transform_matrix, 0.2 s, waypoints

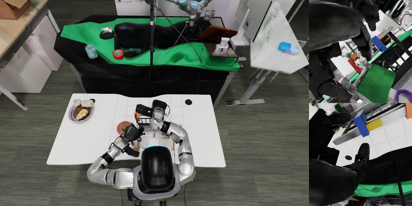R 393 -13 249, 2 26 -97, 100 -8 0, 52, tips -10 56 129, -3 118 127, -44 50 62. L 313 107 180, 65 3 -76, -27 94 -19, 67, tips -18 -46 127, -20 -126 126, -52 -47 58. Camera -146 11 1138, 57 -3 -82, -7 -100 -1
right matrix: 0.077 0.997 0.023 0.393 0.963 -0.080 0.258 -0.013 0.259 0.002 -0.966 0.249; gripper: 0.052; thumb: -0.010 0.056 0.129; index: -0.003 0.118 0.127; middle: -0.044 0.050 0.062
left matrix: -0.709 -0.265 0.653 0.313 -0.327 0.944 0.028 0.107 -0.624 -0.194 -0.757 0.180; gripper: 0.067; thumb: -0.018 -0.046 0.127; index: -0.020 -0.126 0.126; middle: -0.052 -0.047 0.058

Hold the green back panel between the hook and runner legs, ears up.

right matrix: 0.078 0.997 0.022 0.393 0.963 -0.081 0.258 -0.012 0.259 0.001 -0.966 0.249; gripper: 0.058; index: -0.002 0.117 0.127
left matrix: -0.695 -0.120 0.709 0.320 -0.169 0.986 0.001 0.082 -0.699 -0.119 -0.705 0.175; gripper: 0.023
